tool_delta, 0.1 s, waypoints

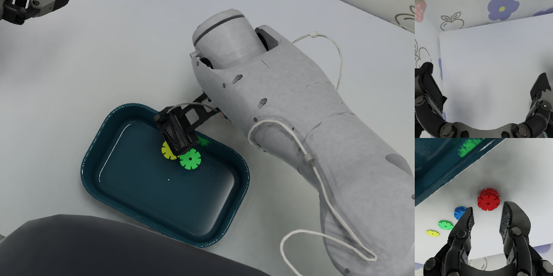R 36 993 241, 1 100 -1, -49 1 87, 38. L -236 794 380, 48 58 66, 80 3 -60, 121. Camera 1037, 0 98 18, 100 0 0

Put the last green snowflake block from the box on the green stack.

R527492440499495458499
